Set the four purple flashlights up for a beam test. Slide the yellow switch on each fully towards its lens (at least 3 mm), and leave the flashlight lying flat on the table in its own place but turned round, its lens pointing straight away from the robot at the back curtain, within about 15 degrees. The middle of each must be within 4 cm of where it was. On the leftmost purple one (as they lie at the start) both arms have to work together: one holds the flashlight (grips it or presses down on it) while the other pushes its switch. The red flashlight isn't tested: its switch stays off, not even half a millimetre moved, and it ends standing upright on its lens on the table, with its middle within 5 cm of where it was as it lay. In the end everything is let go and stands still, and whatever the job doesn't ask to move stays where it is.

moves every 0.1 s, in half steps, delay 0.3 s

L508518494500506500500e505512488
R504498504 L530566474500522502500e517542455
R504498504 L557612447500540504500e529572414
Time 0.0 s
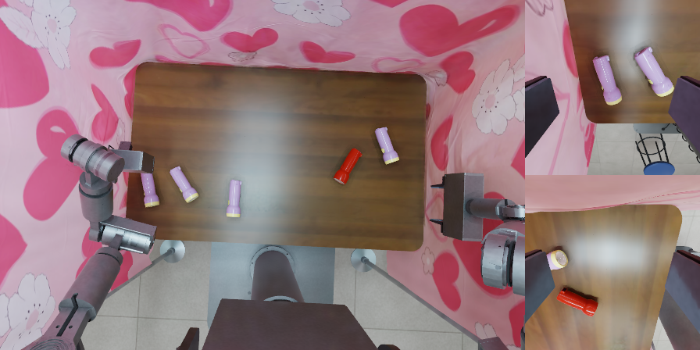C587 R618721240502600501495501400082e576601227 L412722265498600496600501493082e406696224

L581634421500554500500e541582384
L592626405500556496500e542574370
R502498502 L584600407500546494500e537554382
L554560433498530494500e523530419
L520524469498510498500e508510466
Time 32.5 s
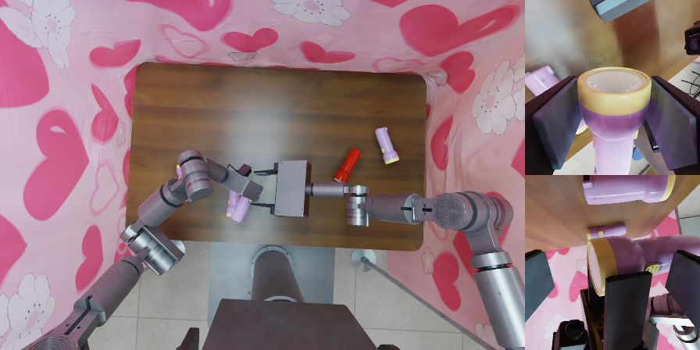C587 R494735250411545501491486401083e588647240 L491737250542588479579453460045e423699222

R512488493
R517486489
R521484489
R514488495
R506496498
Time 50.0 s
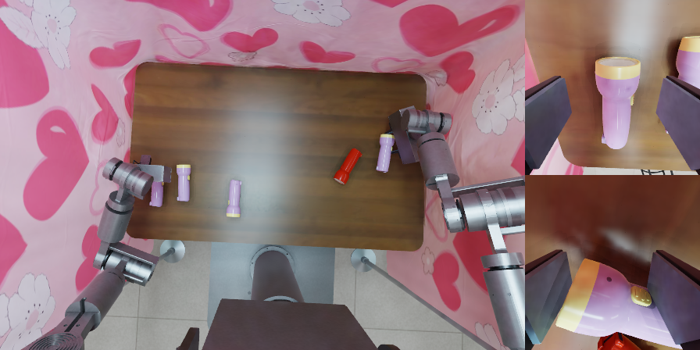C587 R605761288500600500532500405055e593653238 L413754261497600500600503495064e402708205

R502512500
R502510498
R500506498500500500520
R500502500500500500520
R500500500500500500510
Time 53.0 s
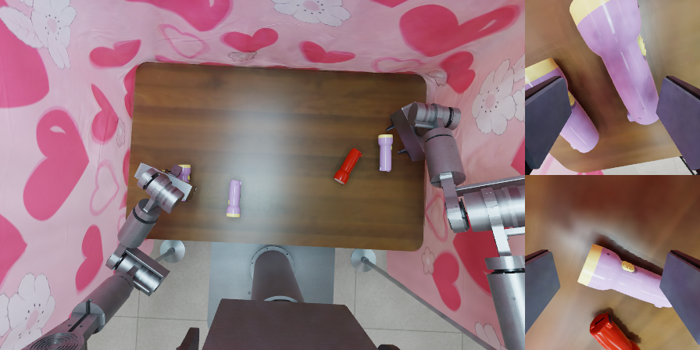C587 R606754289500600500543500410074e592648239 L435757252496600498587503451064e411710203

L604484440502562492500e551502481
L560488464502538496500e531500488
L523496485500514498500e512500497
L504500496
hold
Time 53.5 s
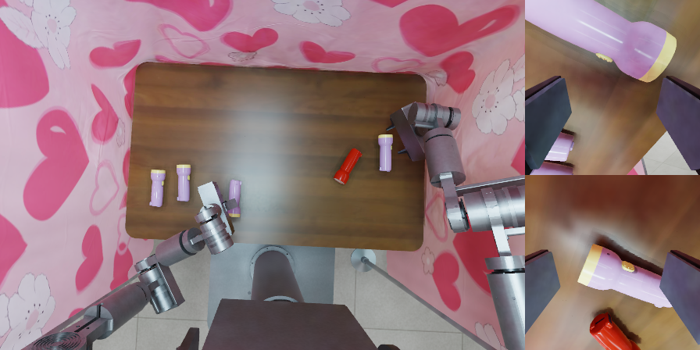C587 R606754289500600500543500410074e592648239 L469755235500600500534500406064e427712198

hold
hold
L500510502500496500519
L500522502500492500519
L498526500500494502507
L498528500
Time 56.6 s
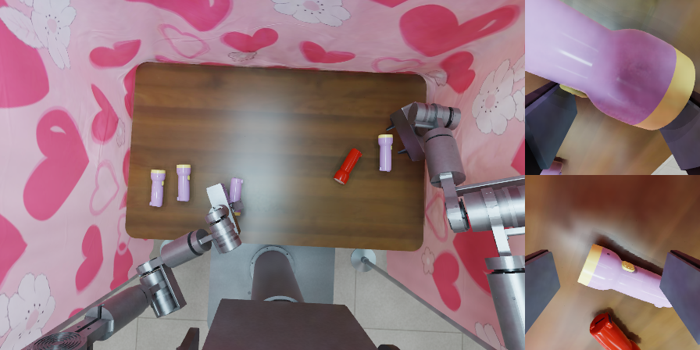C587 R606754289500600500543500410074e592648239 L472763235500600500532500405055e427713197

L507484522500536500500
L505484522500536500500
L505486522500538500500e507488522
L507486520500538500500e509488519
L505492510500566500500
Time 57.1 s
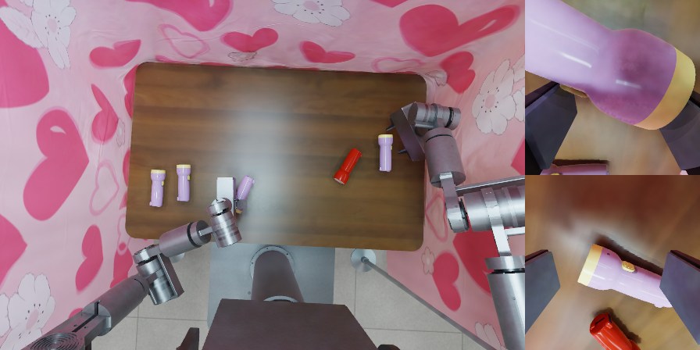C587 R606754289500600500543500410074e592648239 L474759239501600500498500400055e426709206

L502496504502596500500
L496498504502604500500
L496500504500606500500e483488521
L496500504502604500500e491492514
L502500500500602500500
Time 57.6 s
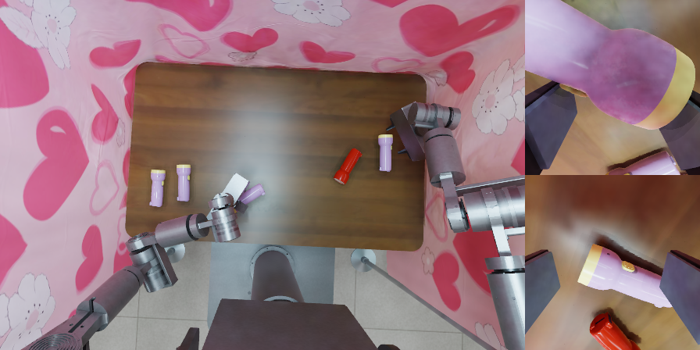C587 R606754289500600500543500410074e592648239 L476757242501600499438500422055e423705214

L498500502500604502500
L498498504502606500500e493494510
L498498502502558500500e500504494
L500500498500510500500
hold
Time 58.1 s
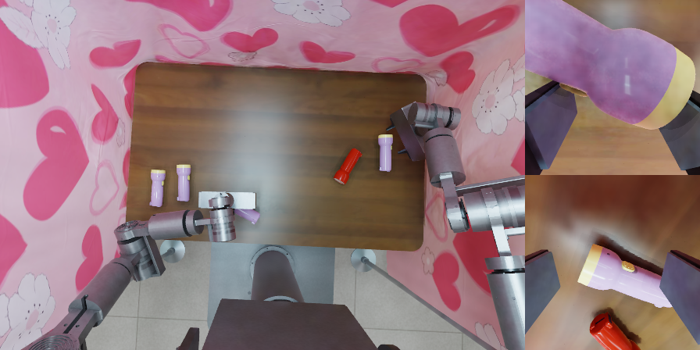C587 R606754289500600500543500410074e592648239 L475757242500600500401500512055e418700221

hold
L504500504500516500500
L506500508500530500500
L505500510500534500500e512502497
L507500510500534500500e517506491
L510500507500534500500
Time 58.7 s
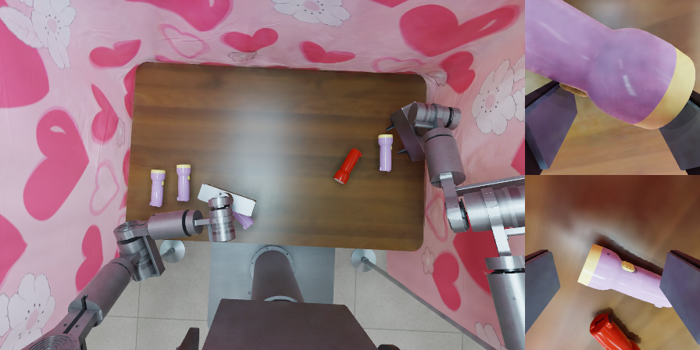C587 R606754289500600500543500410074e592648239 L475757243500600500406500535055e418700221

L508500508500534500500
L505510510500534500500e512504493
L505518510500534500500e517512483
L510522505498534500500
L508520506500534500500
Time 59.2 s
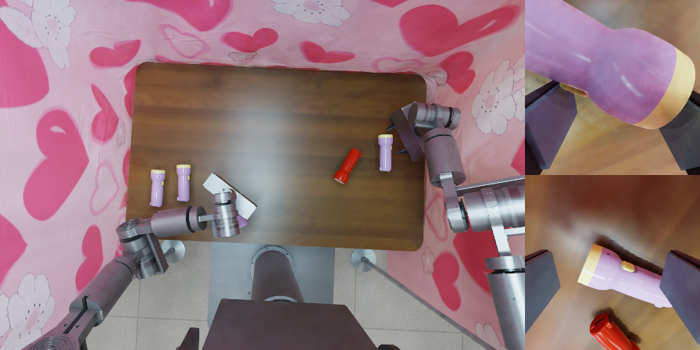C587 R606754289500600500543500410074e592648239 L477757246500600500423500564055e420699222

L505520510500534500500
L505522510500534500500e506498502
L504516506502520500500e508504494
L500514500
L500512500
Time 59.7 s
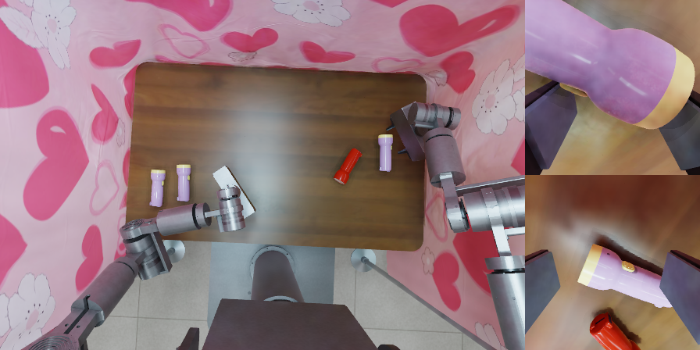C587 R606754289500600500543500410074e592648239 L479762248501600500448500585055e422699222

L500510500
L500504498500500500521
L500500500500500500521
L500500500500500500511
hold
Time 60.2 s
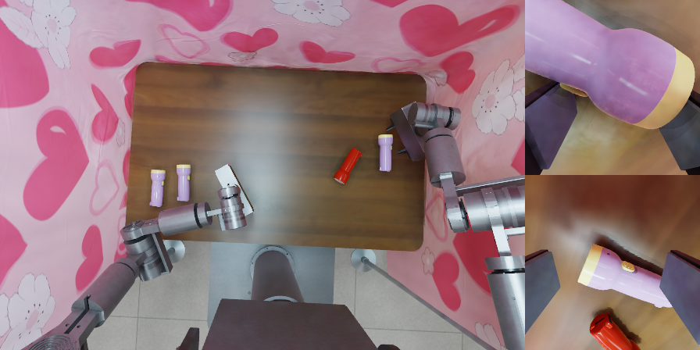C587 R606754289500600500543500410074e592648239 L479766248500600500452500588060e422700221

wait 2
L500488500
L500476500
L500472500
L500474500
L502474500
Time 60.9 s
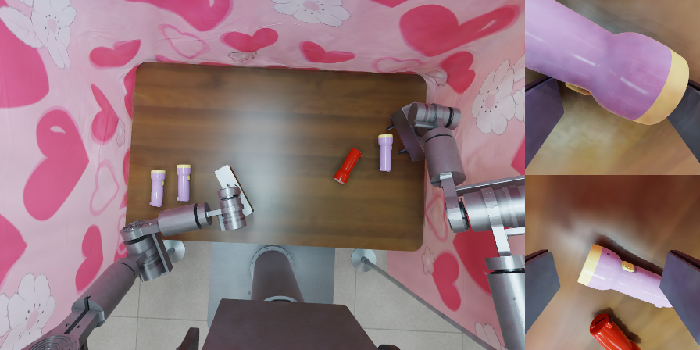C587 R606754289500600500543500410074e592648239 L479765248500600500453500588075e422700221

L502472500
L500472502
L500474502
L502472500
L502472500
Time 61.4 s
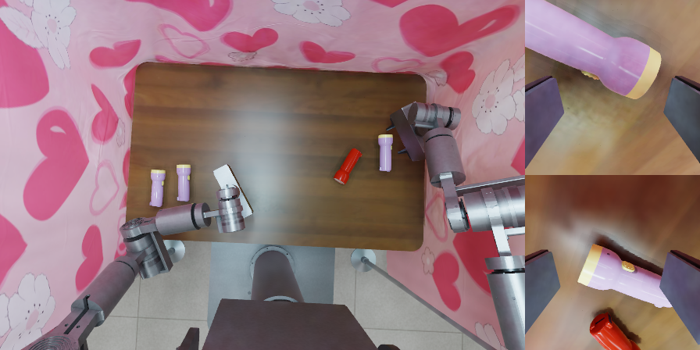C587 R606754289500600500543500410074e592648239 L479757248500600500453499588075e423698223

L500472502
L500472502
L502482500
L502494500
hold
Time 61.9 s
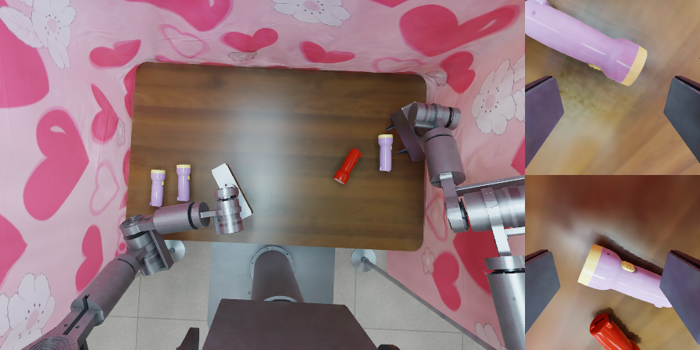C587 R606754289500600500543500410074e592648239 L479750248500600500453499588075e423697225

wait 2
R488496495500498500500e490494499
R457482485498492502500e462472496
R430466472498488502500e435450488
R424456465500486500500e417438481
R440456466502488498500e425442476
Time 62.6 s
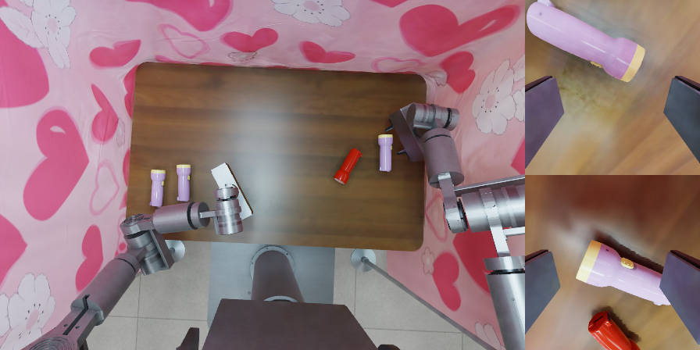C587 R603754288500600499544499410074e589646238 L479749248500600501453499588075e424696225

R463470478502492498500e451462481
R485488491e481486491
hold
hold
hold
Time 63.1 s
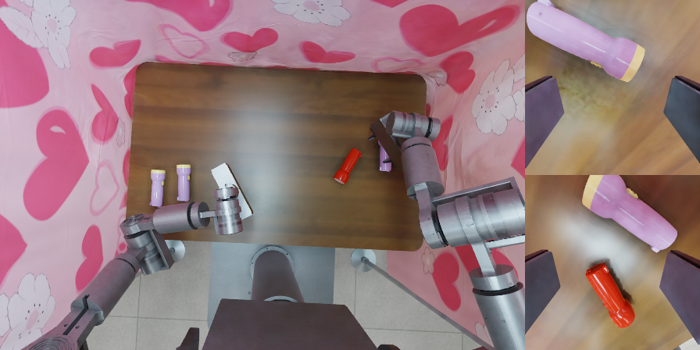C587 R589745281500600499553500415074e574635234 L479749248500600501453499588075e424696225

hold
R498500502502502502500e500500500
R488502507504504504500e502500500
R475506515507508510500e504500502
R465510522511512517500e506500502
R456508529513516519500e506500502
R448506537515520523500e506500502
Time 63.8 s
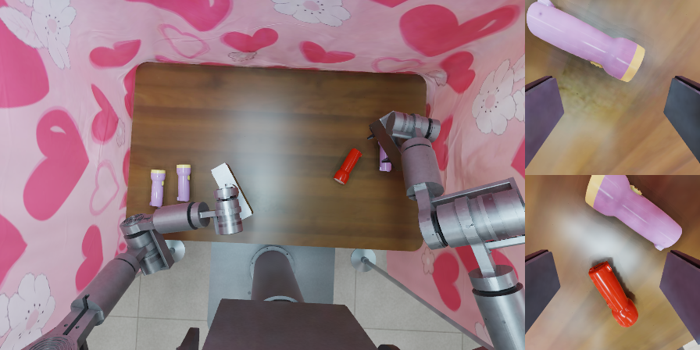C587 R587745282497600502551503414074e574634234 L479749248500600501453499588075e424696225

R445504545519526525500e508498504
R447498553520532527500e508496504
R451492557522536529500e510498505
R460488564522542529500e510498505
R470482566520548529500e512498505
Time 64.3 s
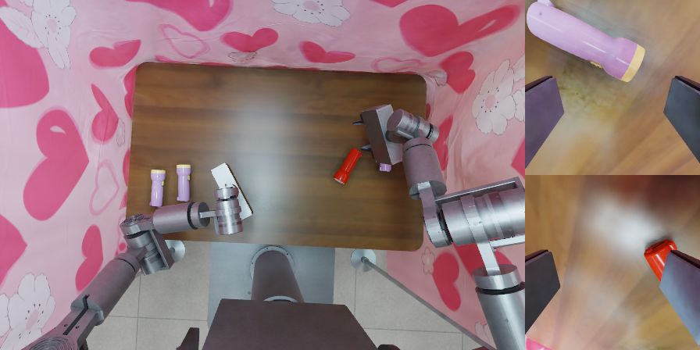C587 R574746293479596520530526408074e575634235 L479749248500600501453499588075e424696225

R484480567520552527500e512498505
R500480564518558527500e514498505
R517482555513562525500e516498507
R533488544509564525500e516496507
R544494533505566524500e516498505
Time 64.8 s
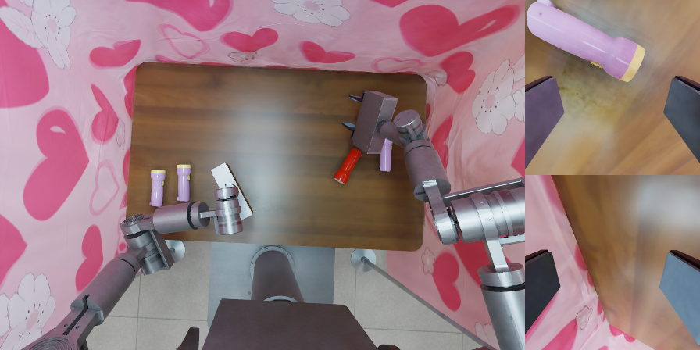C587 R566742311471581551480547414074e578633236 L479749248500600501453499588075e424696225

R555504515499570520500e516498505
R556512497495570520500e516496505
R555522477489568521500e516496505
R553528459485568521500e516496505
R541534444481566521500e512498505
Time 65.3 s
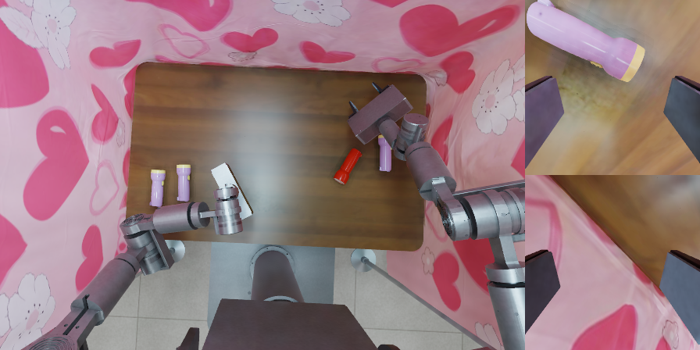C587 R577740320494574567425541448074e582632238 L479749248500600501453499588075e424696225

R526538431475560521500e514498505
R513538423473556520500e514498505
R499534418471554520500e514498503
R483528415471548522500e514498503
R471522418471544522500e514496503
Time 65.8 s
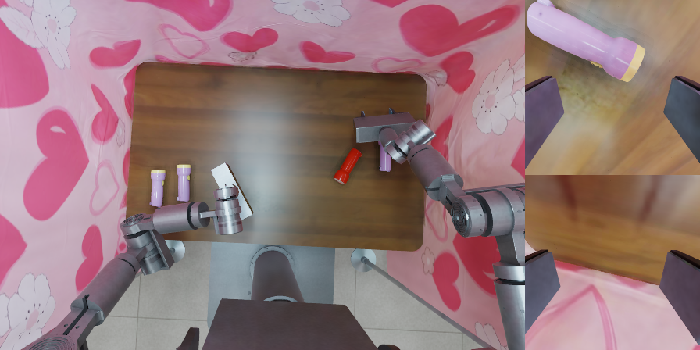C587 R588748306516586549402519498074e586632239 L479749248500600501453499588075e424696225

R464516424471538520500e512498503
R460510432473532520500e510498503
R460504439477528519500e510498503
R461500450481522517500e508498502
R466498462485518513500e506500502
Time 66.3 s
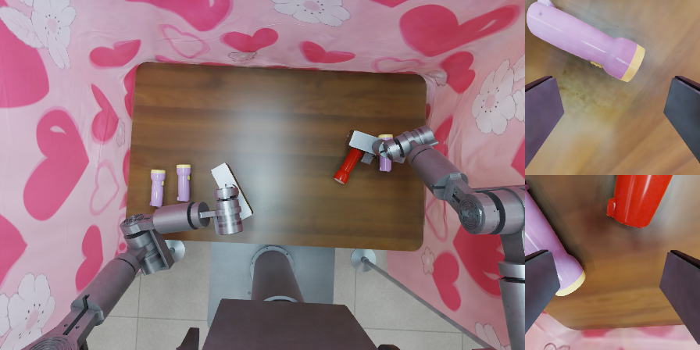C587 R582755284512598517407505536074e590631240 L479749248500600501453499588075e424696225

R476498473487512509500e504500500
R485498485494506506500e504502500
R496500496e502500500
hold
hold
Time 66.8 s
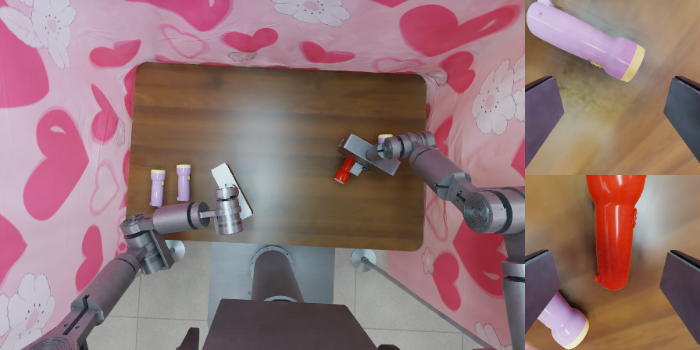C587 R573755273501600500414500551074e591631240 L479749248500600501453499588075e424696225

hold
hold
R500508502500500500494
R498518504500500500494
R498524502498500500489
R500528500498500500489
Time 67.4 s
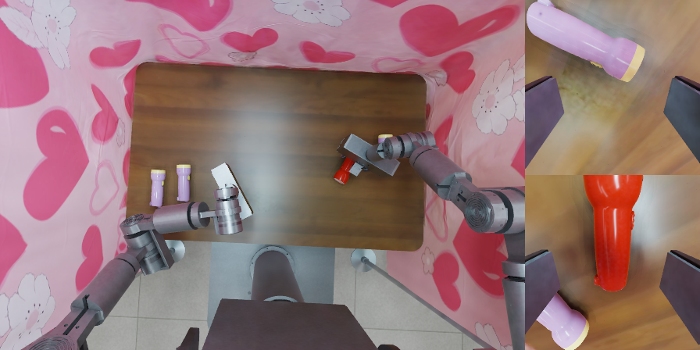C587 R573755273500600500414500551073e592631241 L479749248500600501453499588075e424696225

R500524500500500500491
R500524500
R500526500
R500522498
R500516498
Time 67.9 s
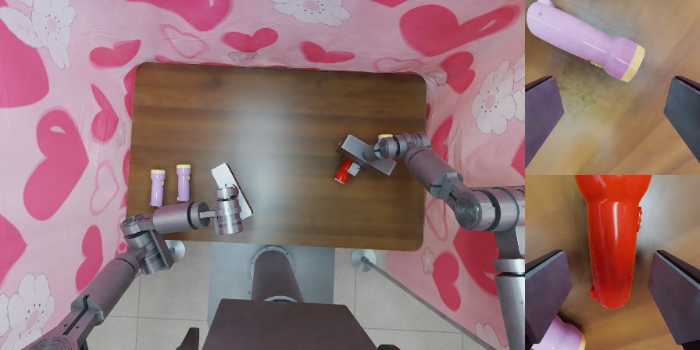C587 R573761273500600499414501552056e591637241 L479749248500600501453499588075e424696225

R500512500
R500508500500500500494
R500502500500500500494
R500500500500500500489
R498500500500500500489
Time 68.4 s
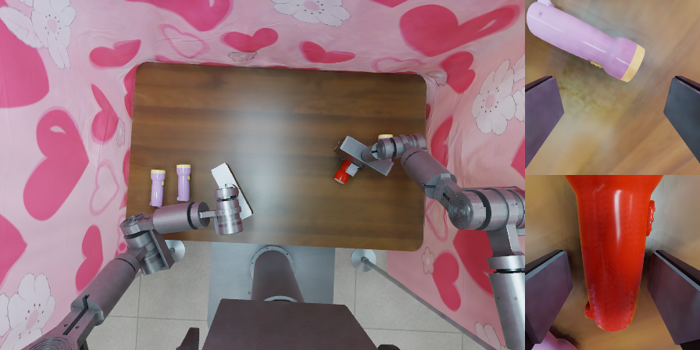C587 R573766273500600499414501552054e591642240 L479749248500600501453499588075e424696225

R498500500500500500489
R500500500500500500489
R500500500500500500489
R500500500500500500494
R500500500500500500494
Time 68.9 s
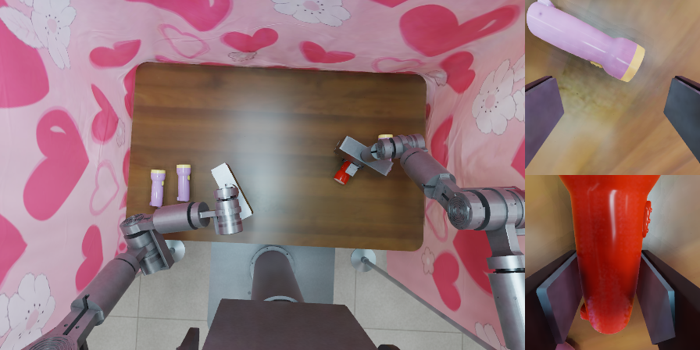C587 R573766273500600499414501551036e591642240 L479749248500600501453499588075e424696225

R500488500500500500494
R500476500500500500504
R500480502
R500482502516494499500
R498478500530488498500
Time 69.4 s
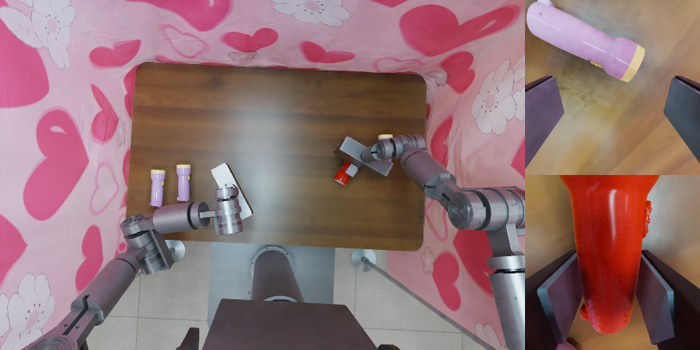C587 R573765273500600499414501551036e591641240 L479749248500600501453499588075e424696225

R498474496532486496500
R498476498532486496500
R498478498532486496500
R498478496532486496500
R498480496532486496500
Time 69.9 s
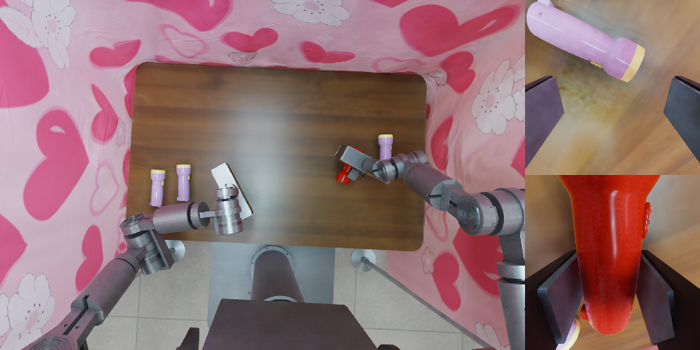C587 R572759273501598520410492544036e587630239 L479749248500600501453499588075e424696225

R498482496532486496500
R498482496532486496500
R498482496532486496500
R496486494532486496500
R500488492530486496500
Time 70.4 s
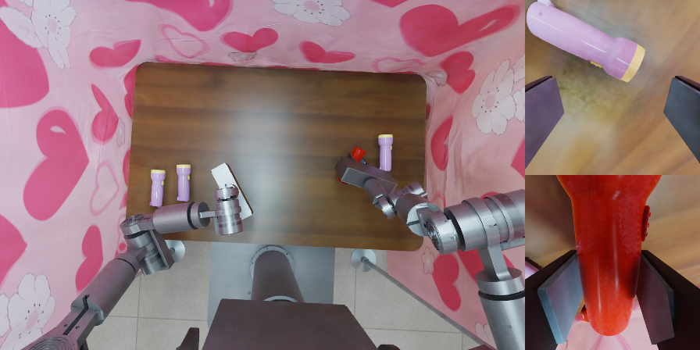C587 R572753274500586550405483528036e572628234 L479749248500600501453499588075e424696225

R500490492530488496500
R500490494532488496500e512562505
R498492492532486496500e518570505
R502494492530488496500
R500496492530488496500
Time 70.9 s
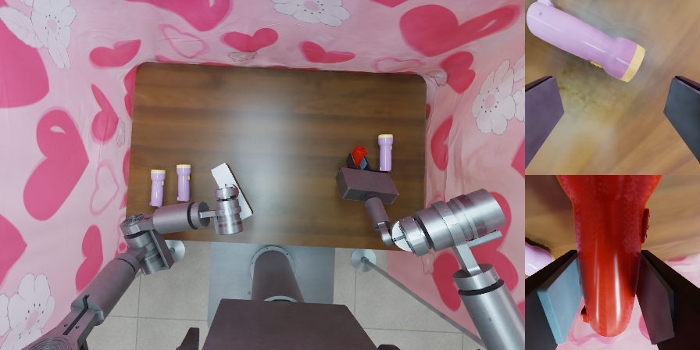C587 R571748274494566575402481509036e567639231 L479749248500600501453499588075e424696225

R498496494532486496500e526580494
R496498492532486498500e536580494
R502500494532488498500
R500500494532488496500
R500500492532488496500
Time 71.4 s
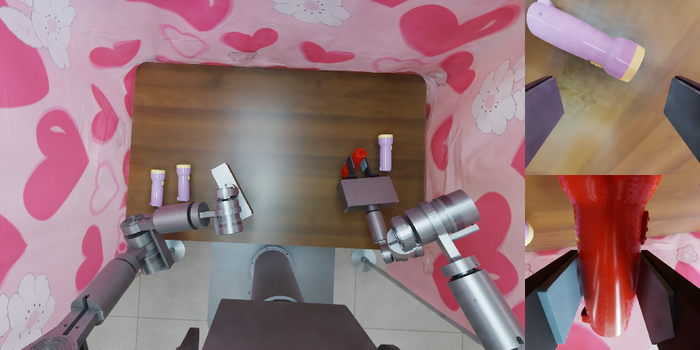C587 R570745273485540590402484491036e571658230 L479749248500600501453499588075e424696225

R500504494516492499500
R500504496
hold
hold
hold
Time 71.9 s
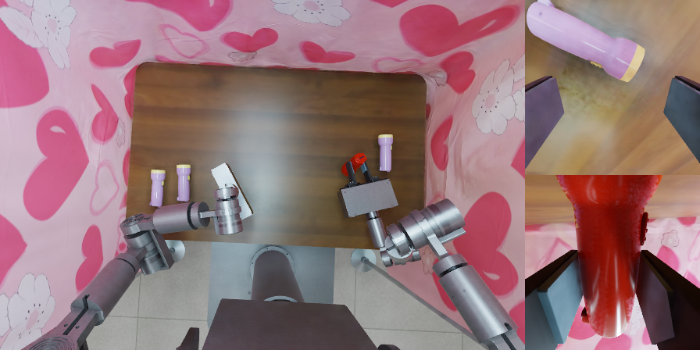C587 R570746271477520595403490479036e576675225 L479749248500600501453499588075e424696225

hold
R498500500516494497500
R498500498530488496500
R500514492532488498500
R498518494532488498500
R500520494518492497500
R502518496
